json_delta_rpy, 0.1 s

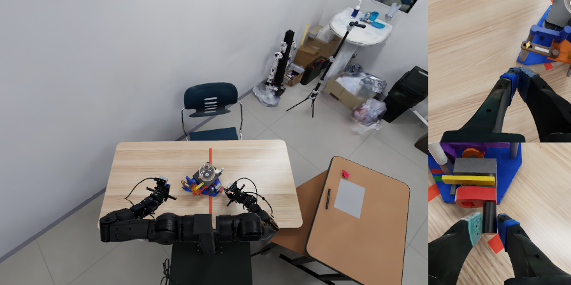R 298 -99 42, 54 61 -58, 75 -66 0, 13. L 270 220 208, 72 -27 -64, -35 -94 0, 0. Camera -172 -30 1359, 53 0 -85, -1 -100 -1

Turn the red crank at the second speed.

{"right": {"position": {"x": -0.3, "y": 0.2, "z": -1.6}, "grip": 0.11}}
